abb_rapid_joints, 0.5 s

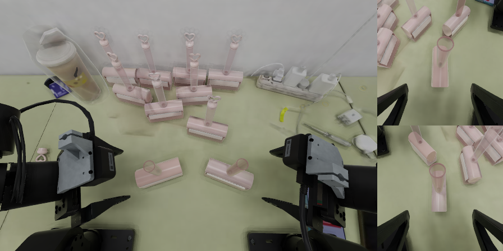R joints -16 51 40 -75 -41 -84, 144 -156 148, 22 62 -75, 94 -34 0, 89. L joints 9 49 39 -71 42 75, 145 140 140, 22 -64 -74, -94 -33 1, 89. Camera 103 1 451, 43 1 -90, 2 -100 -1
T_ROB_R: MoveAbsJ [-15.7,51.1,39.5,-74.9,-41.2,-84.5], vmax, fine, tool0;
T_ROB_R: g_MoveTo 88.8;
T_ROB_L: MoveAbsJ [8.6,48.7,38.6,-70.6,41.6,75.3], vmax, fine, tool0;
T_ROB_L: g_MoveTo 88.5;

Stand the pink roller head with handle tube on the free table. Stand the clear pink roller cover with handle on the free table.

T_ROB_R: g_MoveTo 89.8;
T_ROB_L: MoveAbsJ [8.4,48.6,39.7,-71.2,40.9,75.0], vmax, fine, tool0;
T_ROB_L: g_MoveTo 89.8;
